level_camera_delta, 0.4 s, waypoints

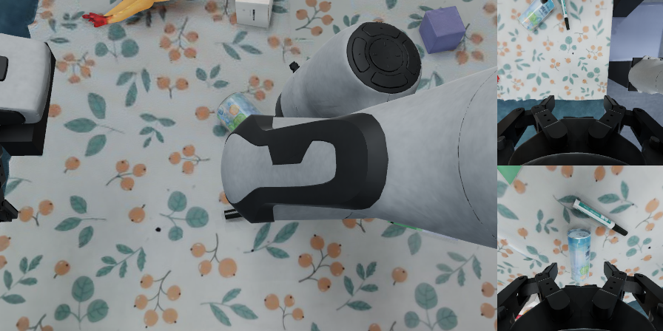R 43 747 376, -23 94 25, -76 -1 -66, 78. L -240 565 238, 1 100 -1, 1 -1 -100, 85. Camera 860, 0 92 40, 100 0 0

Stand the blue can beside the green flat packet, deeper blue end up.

R483583521500500500501
